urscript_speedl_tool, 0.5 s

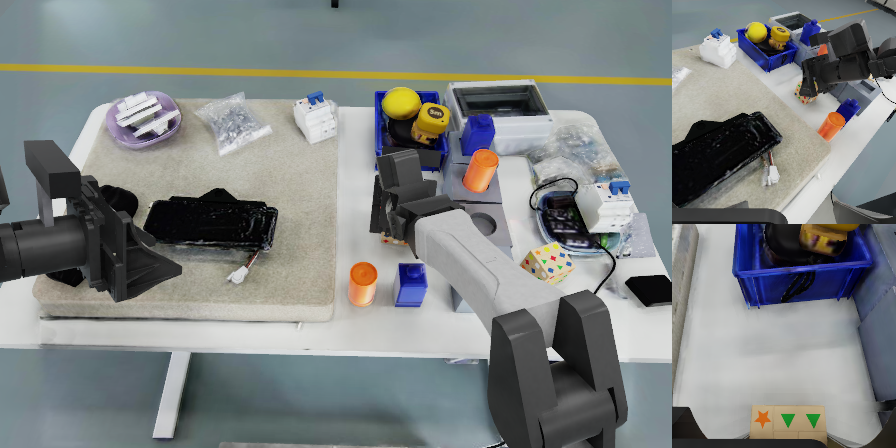R 115 657 449, 8 71 70, 99 0 -12, 51. L -225 469 271, 71 48 52, 68 -24 -69, 74. Camera 687, 0 82 57, 100 0 0

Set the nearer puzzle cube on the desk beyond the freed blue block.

speedl(in_tool([0.017, -0.001, -0.046, -0.02, -0.06, -0.01]), a=5) # right
rq_move(1) # right
speedl(in_tool([0.000, 0.000, 0.000, 0.00, 0.00, 0.00]), a=5) # left
rq_move(0) # left
